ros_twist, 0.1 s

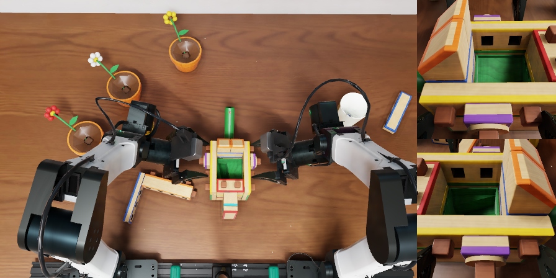R 263 -85 85, -1 86 -51, 100 0 -3, 77. L 265 45 87, -3 -88 -47, -100 2 3, 77. Camera 24 31 901, 34 0 -94, 0 -100 0

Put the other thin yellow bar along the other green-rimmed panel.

right_twist: {linear: {x: -0.032, y: -0.027, z: 0.011}, angular: {x: -0.14, y: 0.10, z: -0.08}}
right_gripper: {position: 0.036}
left_twist: {linear: {x: -0.021, y: -0.016, z: 0.005}, angular: {x: -0.01, y: 0.02, z: -0.07}}
left_gripper: {position: 0.036}
